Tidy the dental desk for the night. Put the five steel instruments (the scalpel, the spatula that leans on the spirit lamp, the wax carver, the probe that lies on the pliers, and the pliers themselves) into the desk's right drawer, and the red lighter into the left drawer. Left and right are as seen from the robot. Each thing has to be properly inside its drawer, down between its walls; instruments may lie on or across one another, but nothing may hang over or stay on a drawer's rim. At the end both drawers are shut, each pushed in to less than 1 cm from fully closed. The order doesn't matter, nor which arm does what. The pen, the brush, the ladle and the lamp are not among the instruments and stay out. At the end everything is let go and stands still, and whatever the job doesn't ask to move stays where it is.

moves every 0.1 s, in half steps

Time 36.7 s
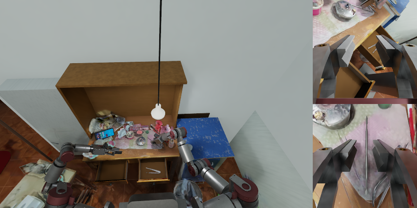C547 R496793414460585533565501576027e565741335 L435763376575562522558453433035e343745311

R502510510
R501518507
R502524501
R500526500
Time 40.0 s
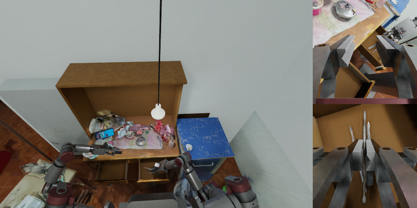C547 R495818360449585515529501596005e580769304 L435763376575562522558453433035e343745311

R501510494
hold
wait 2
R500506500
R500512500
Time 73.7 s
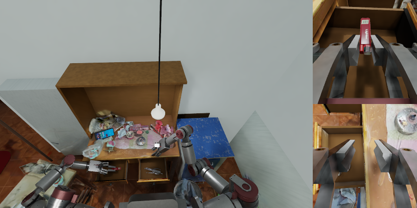C547 R496773378451587506500493600032e565741335 L418812359581558509511500401017e331739293

L503526499
L503528499
L502528501
L500528500
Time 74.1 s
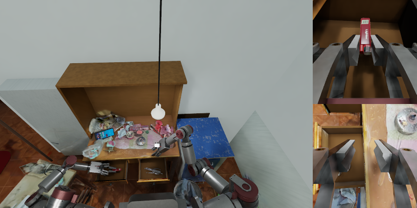C547 R496773378451587506500493600032e565741335 L418819359581558509511500401017e333742294

L503516499500500500514
L503504499500500500514
L500500500500500500510
hold
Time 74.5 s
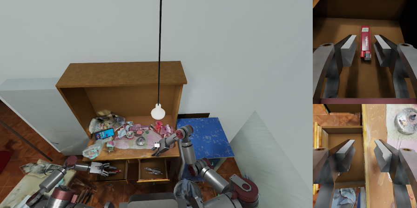C547 R496773378451587506500493600032e565741335 L418820359581558509511500401029e333742294

hold
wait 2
L486454498
L470408497
L461398489495486498500
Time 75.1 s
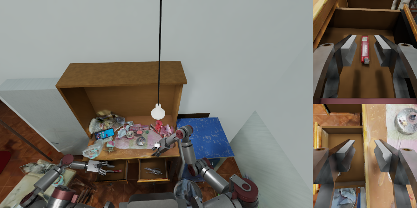C547 R496773378451587506500493600032e565741335 L415807358581557510513498401029e328735290

L462400476487470494500
L466420440485468493500
L472438412485468493500
L474450398481466494500
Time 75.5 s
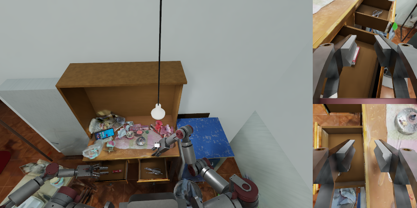C547 R496773378451587506500493600032e565741335 L410788347581553525536488407029e318714272

L475454392477466492500
L482484428482480496500
L490508469491494500500
L498502495
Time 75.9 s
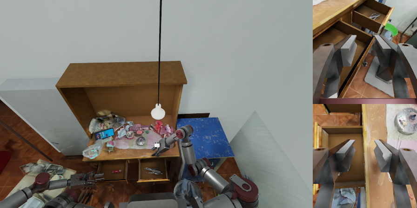C547 R496773378451587506500493600032e565741335 L407784336579553530546480414029e317701260

hold
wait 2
L503506497496490494500e503508488
L509526491487466481500e514524456
L502556477475438473500e531536417
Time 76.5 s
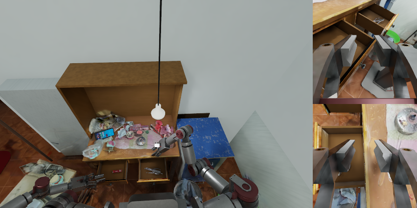C547 R496773378451587506500493600032e565741335 L408787335577548541558471424029e319704254

L486584458463424474500e546534394
L475594438459428484500e553522399
L481568445468452492500e541506431
L492528470485480495500e518500471
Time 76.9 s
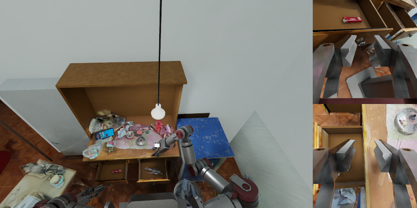C547 R496773378451587506500493600032e565741335 L404803325561553558579451462029e327708237

L498506495
hold
hold
hold
R503510493501500498500e502508495
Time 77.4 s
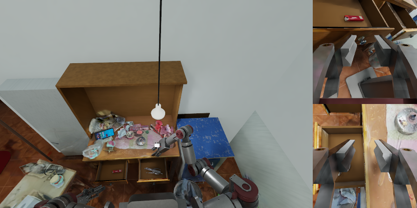C547 R496773377452587506500493600032e565742335 L404803325561553559579451463029e328708237

R513534471502500495500e515532482
R525564435502498490500e530558468
R535588395502492486500e542576451
R541602358500484485500e552584438
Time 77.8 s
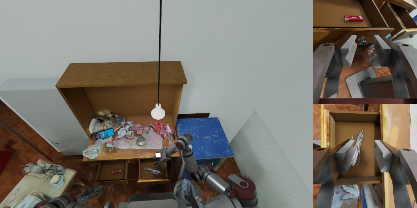C547 R501787361458590507496490599032e571753327 L404803325561553559579451463029e328708237

R546602332499478484500e558580430
R549592325496476485500e557568429
R544570346493478490500e548552438
R529542399496486494500e532530460
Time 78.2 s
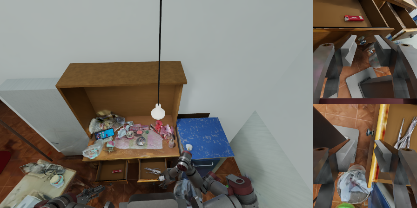C547 R510803328465594499480494598032e581766315 L404803325561553559579451463029e328708237

R515518458499494497500e512512483
R504504491
hold
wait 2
R499510502 L500512500
